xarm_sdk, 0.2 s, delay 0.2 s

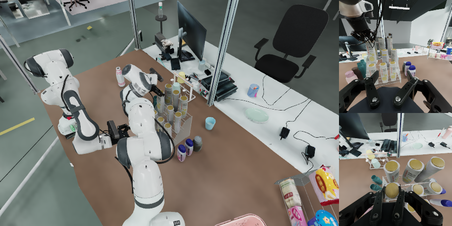R 512 89 353, 60 -5 -79, -6 -100 1, 40. L 233 -41 291, 95 -21 -22, -21 -98 0, 88. Camera -54 -692 1262, 42 51 -76, 78 -63 0
right.set_servo_cartesian([512.0, 89.4, 353.1, 179.0, -37.3, -2.9])
right.set_gripper_position(384)
left.set_servo_cartesian([233.3, -41.1, 290.7, -179.9, -77.2, -12.3])
left.set_gripper_position(846)

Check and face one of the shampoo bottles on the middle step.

right.set_servo_cartesian([513.8, 89.7, 315.4, 179.4, -38.0, -7.3])
right.set_gripper_position(3)
